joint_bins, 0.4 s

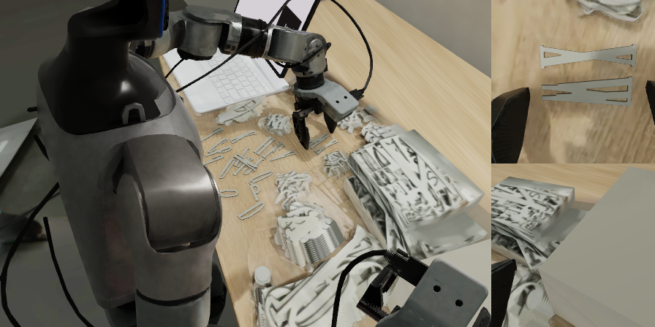R joints 8 -25 -55 -33 19 51 67, 231 -282 171, 88 37 -31, 37 -93 -6, 82. L joints -73 36 -73 44 -19 24 -62, 363 103 12, 6 -31 -95, -99 -17 -1, 63. Camera -63 -392 622, 33 60 -73, 88 -48 0

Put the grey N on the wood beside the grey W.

128 128 128 128 128 128 128 255 126 132 129 119 127 134 127 196
